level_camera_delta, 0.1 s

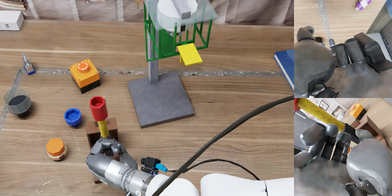R -114 763 441, -10 19 98, 99 7 9, 17, tips -44 -147 236, -46 -177 238, -11 -127 172, 11 -127 167, 23 -134 139. L -488 772 445, 14 99 10, -55 0 83, 45, tips -77 138 221, -77 196 222, -32 148 127, -13 150 125, 2 166 111. Camera 892, -2 80 61, 100 2 0

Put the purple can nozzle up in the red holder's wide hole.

R500500500500500500483t500500500i500500500m500500500r500500500 L478512500498496503499i500500500m500500500r500500500
